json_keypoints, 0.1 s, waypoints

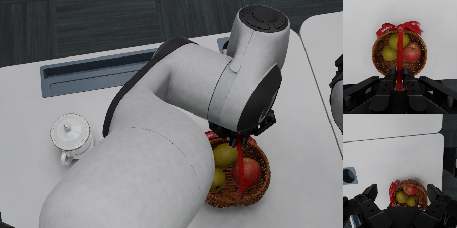R 335 -258 324, 3 2 -100, -100 3 -3, 85. L 334 -81 220, -20 1 -98, -2 -100 0, 11. Camera 69 86 1033, 38 -5 -92, -12 -99 0
{"right": {"points": [331.3, -259.9, 444.1, 387.4, -259.3, 325.7, 282.5, -256.4, 322.6]}, "left": {"points": [358.2, -82.0, 337.1, 333.5, -96.8, 219.6, 334.2, -65.7, 219.6]}}

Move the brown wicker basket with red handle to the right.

{"left": {"points": [356.2, -80.4, 337.9, 331.6, -90.2, 220.4, 331.9, -70.0, 220.4]}}
